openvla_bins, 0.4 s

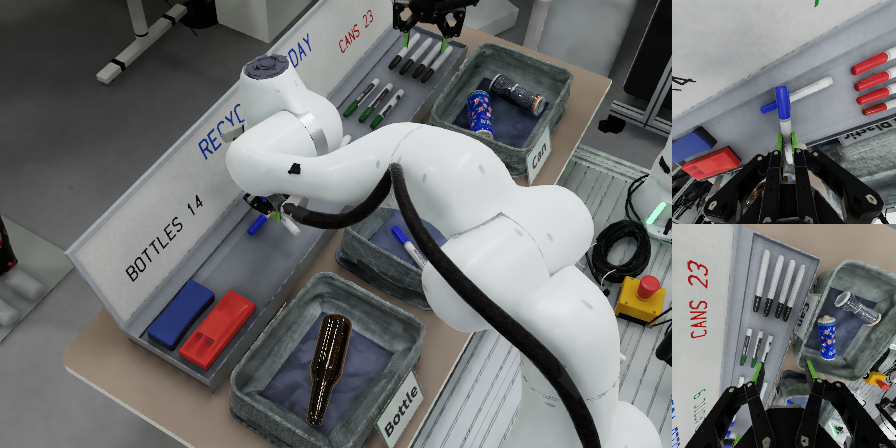R 180 -364 1546, -1 60 80, 98 16 -11, 69. L -103 -22 1385, -2 61 79, 77 -50 40, 14. Camera 1199, 1 -60 -80

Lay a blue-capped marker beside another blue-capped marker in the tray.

128 128 128 128 128 128 201 130 119 132 130 67 48 0
